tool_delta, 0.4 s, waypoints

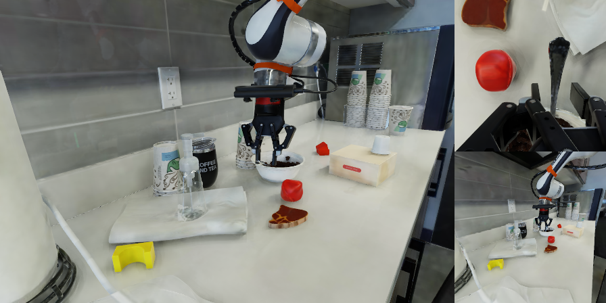R 90 229 627, -9 97 -24, -91 2 41, 40. Camera 314, -1 31 95, 100 4 0

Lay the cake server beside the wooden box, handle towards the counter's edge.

R497501507498499498460
